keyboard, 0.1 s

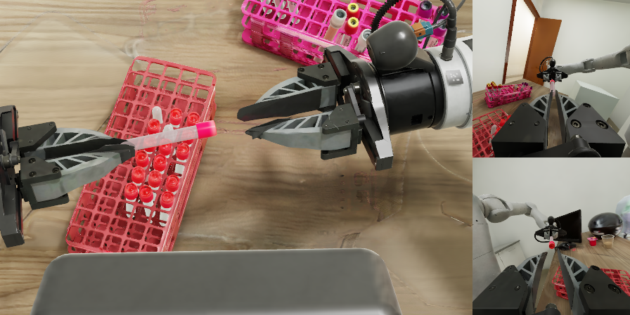R 24 599 330, -97 -1 -23, -22 29 93, 26. L -91 596 303, 97 1 24, 23 -29 -93, 9. Camera 842, 1 90 44, 100 -1 0

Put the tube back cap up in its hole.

R> s1 L> x9
